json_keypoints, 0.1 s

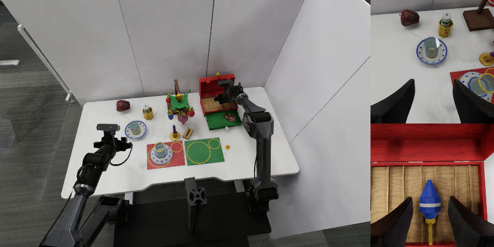R 563 -255 67, 49 5 -87, 11 -99 1, 45. L 247 275 231, 71 -7 -70, -10 -100 0, 48. Camera -181 10 975, 55 -2 -84, -7 -100 -1
{"right": {"points": [505.1, -260.5, 171.4, 559.8, -222.3, 66.4, 567.1, -287.3, 67.0]}, "left": {"points": [161.5, 283.8, 315.7, 243.2, 241.6, 231.4, 249.9, 309.3, 231.5]}}

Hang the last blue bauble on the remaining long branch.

{"right": {"points": [506.8, -259.8, 168.0, 561.7, -221.7, 63.2, 569.1, -286.0, 63.7]}, "left": {"points": [161.5, 283.8, 315.7, 243.2, 241.5, 231.4, 249.9, 309.4, 231.5]}}
